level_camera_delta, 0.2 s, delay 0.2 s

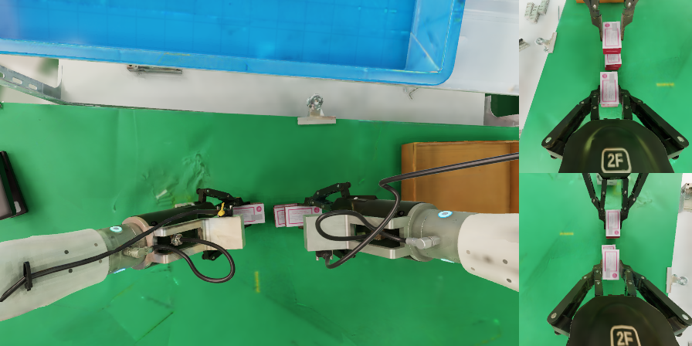R 138 615 -84, -42 91 -3, -7 0 100, 35. L 29 656 -84, 64 77 6, 8 0 -100, 36. Camera 679, 9 100 -1, 100 -9 0

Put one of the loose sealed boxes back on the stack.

R500500500500500500491 L512504491500503500490
